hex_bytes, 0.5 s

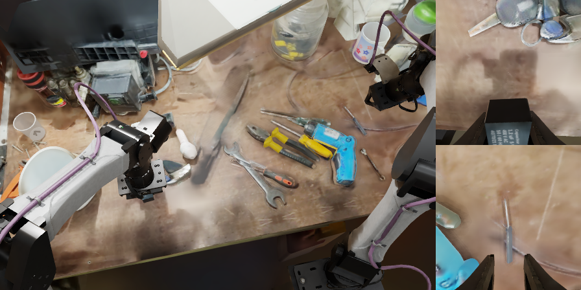R 413 732 500, -15 93 34, 92 0 40, 23. L -171 764 254, -3 100 -5, 97 4 22, 28. Camera 857, 0 90 45, 100 0 0

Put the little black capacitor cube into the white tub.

800800800800800800BB48037FF7F67E98037F6FFF
